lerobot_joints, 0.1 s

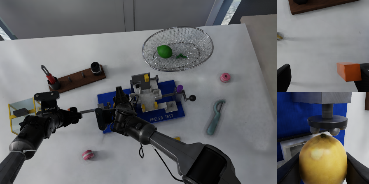R joints 51 126 -92 -32 40 -28, 398 47 68, 54 6 -84, 83 13 54, 51. L joints -10 95 -51 6 24 -19, 369 261 98, 46 2 -89, 5 -100 0, 83. Camera 84 9 893, 41 -3 -91, -7 -100 0
{"right_j1.pos": 51.1, "right_j2.pos": 126.1, "right_j3.pos": -92.5, "right_j4.pos": -32.1, "right_j5.pos": 40.3, "right_j6.pos": -27.7, "right_grip.pos": 51, "left_j1.pos": -10.1, "left_j2.pos": 94.6, "left_j3.pos": -50.7, "left_j4.pos": 6.1, "left_j5.pos": 24.4, "left_j6.pos": -18.5, "left_grip.pos": 84}

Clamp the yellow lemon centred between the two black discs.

{"right_j1.pos": 51.0, "right_j2.pos": 125.6, "right_j3.pos": -92.4, "right_j4.pos": -32.0, "right_j5.pos": 39.7, "right_j6.pos": -28.0, "right_grip.pos": 45, "left_j1.pos": -10.1, "left_j2.pos": 94.6, "left_j3.pos": -50.7, "left_j4.pos": 6.1, "left_j5.pos": 24.4, "left_j6.pos": -18.5, "left_grip.pos": 82}
